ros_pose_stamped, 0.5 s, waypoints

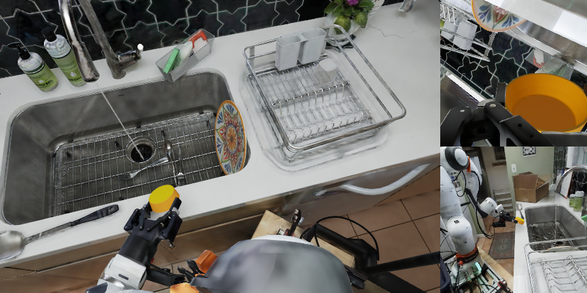R 372 -112 62, 17 -97 -17, 86 24 -46, 74. Camera 136 -2 748, 25 -40 -88, -86 -51 -2
pose: {position: {x: 0.3718, y: -0.1122, z: 0.0618}, orientation: {x: 0.335, y: 0.689, z: -0.519, w: 0.379}}
gripper: {position: 0.0742}

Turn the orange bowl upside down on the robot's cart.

pose: {position: {x: 0.3714, y: -0.1138, z: 0.0310}, orientation: {x: 0.479, y: 0.569, z: -0.428, w: 0.513}}
gripper: {position: 0.0350}
